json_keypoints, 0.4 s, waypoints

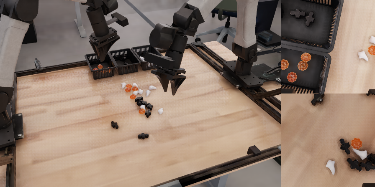R -58 -100 78, -21 33 -92, 86 52 -1, 31. L 206 88 115, 4 -25 -97, -98 -19 1, 29. Camera -727 264 595, 77 -29 -57, -35 -94 0
{"right": {"points": [-33.0, -138.8, 188.7, -79.8, -112.9, 78.3, -35.9, -86.5, 77.7]}, "left": {"points": [201.3, 117.6, 231.7, 181.8, 83.2, 115.7, 230.1, 92.6, 115.2]}}

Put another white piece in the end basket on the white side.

{"right": {"points": [-34.2, -130.8, 185.6, -81.3, -101.4, 76.0, -35.3, -74.8, 76.2]}, "left": {"points": [81.3, 85.5, 206.0, 76.3, 32.1, 95.8, 122.3, 51.9, 95.5]}}
